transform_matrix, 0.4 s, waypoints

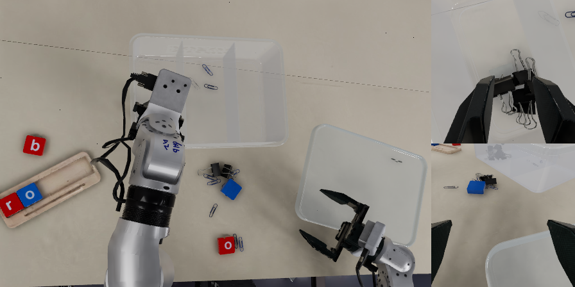R 242 -148 56, 51 84 -20, 85 -52 1, 82. L 424 138 53, 51 -16 -85, -29 -96 0, 33. Camera 293 208 700, 11 -25 -96, 0 -97 25
right matrix: 0.097 0.853 0.513 0.242 0.171 -0.522 0.836 -0.148 0.980 0.006 -0.197 0.056; gripper: 0.082
left matrix: 0.811 -0.293 0.507 0.424 -0.248 -0.956 -0.156 0.138 0.530 0.001 -0.848 0.053; gripper: 0.033

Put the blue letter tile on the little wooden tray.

right matrix: 0.097 0.853 0.513 0.242 0.171 -0.523 0.835 -0.148 0.980 0.006 -0.197 0.056
left matrix: 0.755 -0.290 0.588 0.398 -0.230 -0.957 -0.177 0.135 0.614 -0.002 -0.789 0.112; gripper: 0.032
